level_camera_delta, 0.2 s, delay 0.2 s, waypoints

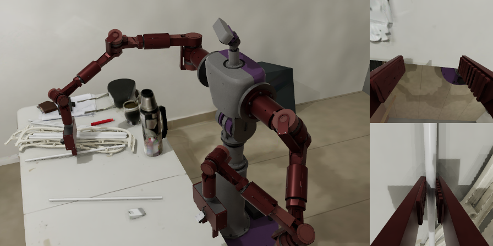R -543 1254 1580, 3 100 0, -18 0 98, 10. L 91 1150 1012, 5 100 6, -46 -2 89, 66. Base. Head -20 54. Camera 1279, 0 56 83, 100 0 0

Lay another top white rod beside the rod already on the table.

R501496501500501500490 L501500500500500500501 B500500499 E501500
